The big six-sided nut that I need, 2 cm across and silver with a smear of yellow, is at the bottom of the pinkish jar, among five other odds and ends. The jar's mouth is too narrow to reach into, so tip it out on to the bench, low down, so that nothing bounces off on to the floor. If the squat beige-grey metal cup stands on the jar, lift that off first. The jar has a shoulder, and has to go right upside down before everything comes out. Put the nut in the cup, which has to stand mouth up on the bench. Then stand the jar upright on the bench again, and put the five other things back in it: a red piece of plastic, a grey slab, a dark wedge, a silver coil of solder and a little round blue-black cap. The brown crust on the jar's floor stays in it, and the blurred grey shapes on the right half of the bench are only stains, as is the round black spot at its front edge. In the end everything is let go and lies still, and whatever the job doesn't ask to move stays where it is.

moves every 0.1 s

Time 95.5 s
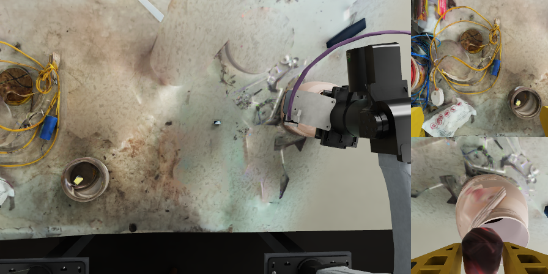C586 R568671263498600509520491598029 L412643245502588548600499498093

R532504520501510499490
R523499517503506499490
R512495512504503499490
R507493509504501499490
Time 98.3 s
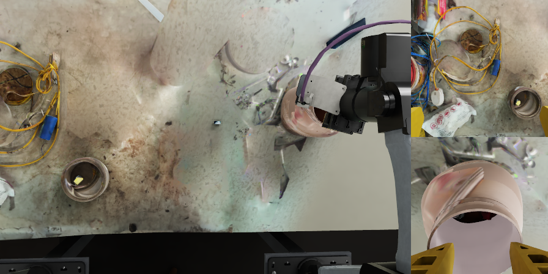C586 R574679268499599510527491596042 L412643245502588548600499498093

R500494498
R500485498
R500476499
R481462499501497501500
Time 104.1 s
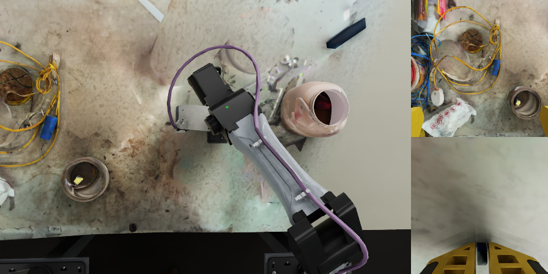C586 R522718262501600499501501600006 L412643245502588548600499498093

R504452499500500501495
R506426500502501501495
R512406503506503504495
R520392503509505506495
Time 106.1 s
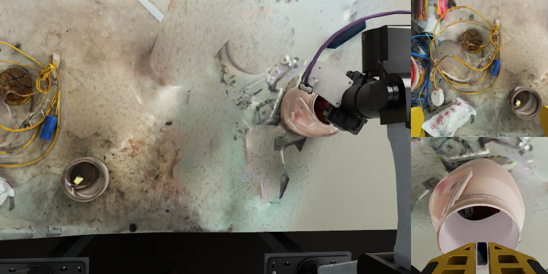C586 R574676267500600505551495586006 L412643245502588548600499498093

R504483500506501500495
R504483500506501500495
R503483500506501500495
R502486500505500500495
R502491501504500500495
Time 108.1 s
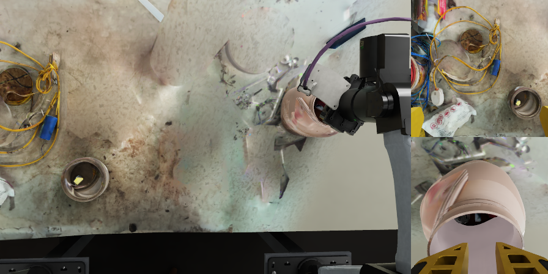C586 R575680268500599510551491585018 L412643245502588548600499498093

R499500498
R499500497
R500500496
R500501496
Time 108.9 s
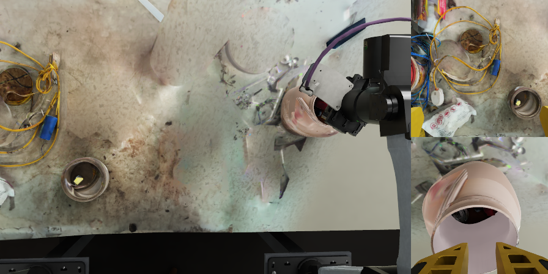C586 R574675269500599514551488585024 L412643245502588548600499498093

R500439487507516503527
R500446475508526506540
R499451468510533508535
R499464472509530509536
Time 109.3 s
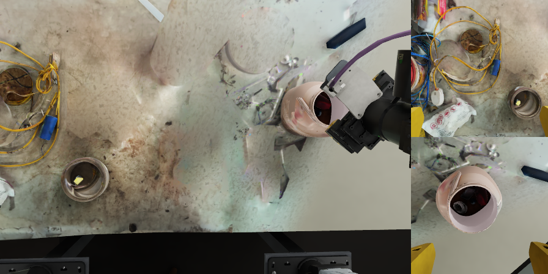C586 R575657264499596528567480571079 L412643245502588548600499498093

R500479479506526508519
R500496489500518506508
R499506497497512504500
R500507500497507503500
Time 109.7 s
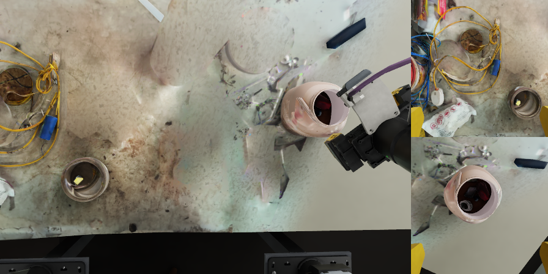C586 R575652259499595533578480559092 L412643245502588548600499498093

R500507500497505502500
R500506500497504502500
R499506501497503502500
R499505501497503501500
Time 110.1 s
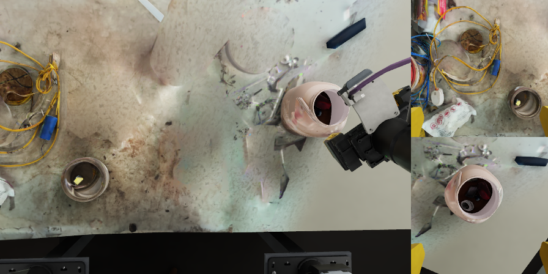C586 R575652259499595532580481557092 L412643245502588548600499498093

R499505501497502501500
R499505501
R500503502
hold
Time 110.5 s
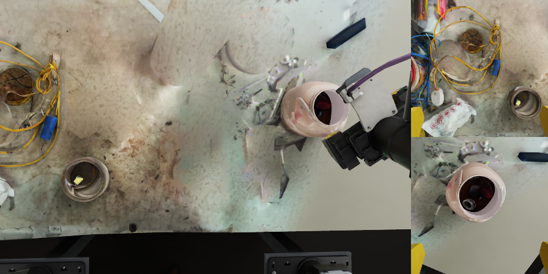C586 R575654259499596529581483556092 L412643245502588548600499498093

hold
R500497501
R500497501
R500497501
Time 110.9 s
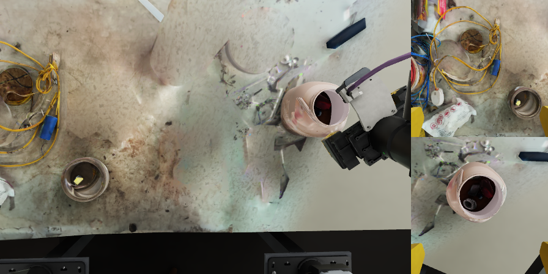C586 R575654259499596529581484556092 L412643245502588548600499498093

R500498501
hold
hold
hold
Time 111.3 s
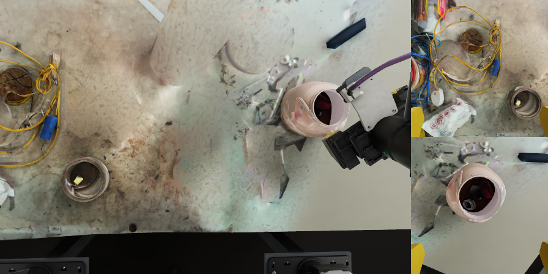C586 R575653259499596529581483556092 L412643245502588548600499498093

hold
hold
hold
hold
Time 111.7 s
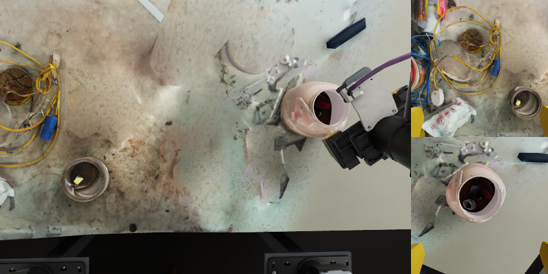C586 R575653259499596529581483556092 L412643245502588548600499498093

hold
hold
hold
hold
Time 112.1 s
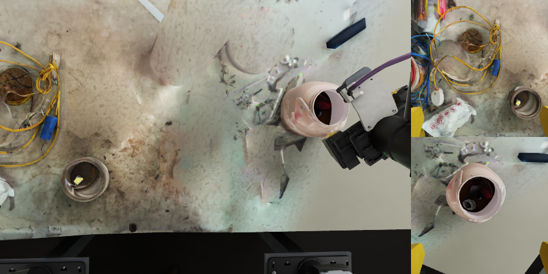C586 R575653259499596529581483556092 L412643245502588548600499498093

hold
hold
hold
hold
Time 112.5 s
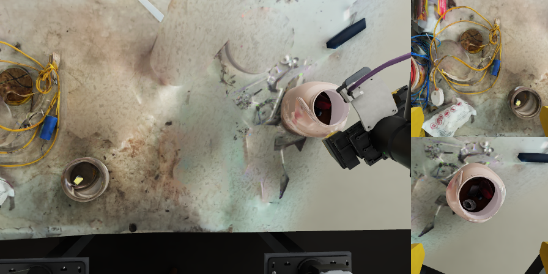C586 R575653259499596529581483556092 L412643245502588548600499498093

done
